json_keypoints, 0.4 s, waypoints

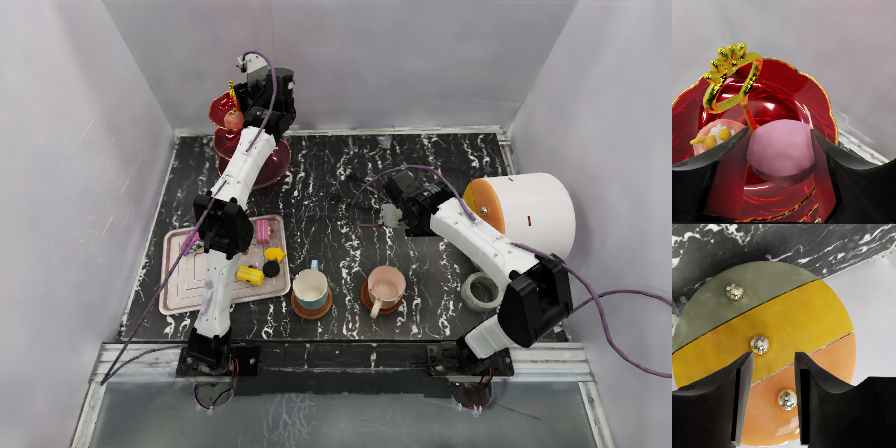R 301 -253 178, 45 -37 -81, 88 2 48, 33. L 616 243 269, 75 62 -22, 63 -77 -1, 45. Camera -168 -4 953, 51 2 -86, 0 -100 -2
{"right": {"points": [246.7, -209.0, 276.0, 277.7, -253.9, 165.9, 323.8, -252.9, 191.0]}, "left": {"points": [525.4, 168.3, 296.1, 636.3, 217.4, 268.8, 595.3, 267.6, 269.7]}}

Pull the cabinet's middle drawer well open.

{"right": {"points": [248.2, -215.3, 261.7, 272.9, -273.2, 156.2, 320.5, -267.8, 177.4]}, "left": {"points": [525.4, 168.3, 296.0, 622.1, 234.8, 269.1, 609.5, 250.3, 269.4]}}
